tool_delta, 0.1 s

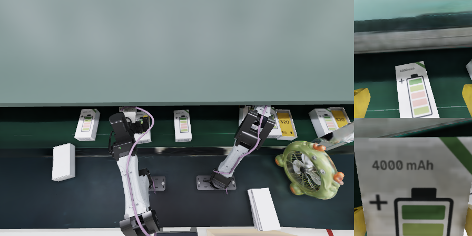R 428 837 504, 16 96 22, 98 -12 -18, 90. L -202 721 374, 0 55 84, 100 1 -1, 94. Camera 944, 0 89 46, 100 0 0

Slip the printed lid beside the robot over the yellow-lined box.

R496499513505496501490 L500500500500500500501
